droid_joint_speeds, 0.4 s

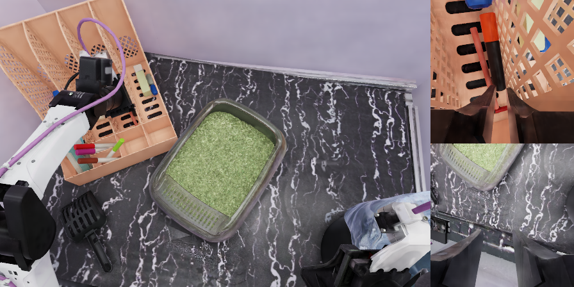R joints 28 70 94 -76 -5 28, 210 -159 328, 53 35 -77, 13 -93 -34, 41. L joints 0 130 104 -29 -3 -26, 553 304 61, 58 6 -82, 39 -90 21, 12. Camera 229 2 775, 33 5 -94, 15 -99 0

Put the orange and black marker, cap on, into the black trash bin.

[-0.13, -0.26, -0.64, 0.72, -0.63, 0.75, 0.48, 0.00, 0.00, 0.00, 0.00, 0.00, 0.00, 0.86]
